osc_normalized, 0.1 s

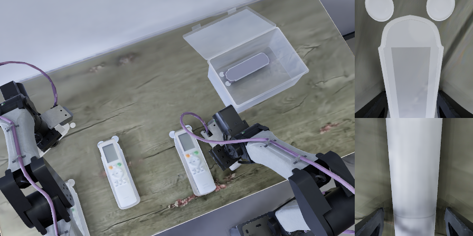R 242 -184 17, 16 5 -99, 28 -96 -1, 60. L 475 289 13, 0 1 -100, -90 -43 0, 46. Camera 72 38 1047, 29 -12 -95, -37 -93 0

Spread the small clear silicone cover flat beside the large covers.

[-0.001, -0.002, -0.001, 0.000, 0.000, 0.000, -0.33, -0.014, -0.024, 0.089, 0.001, -0.003, 0.053, 0.06]
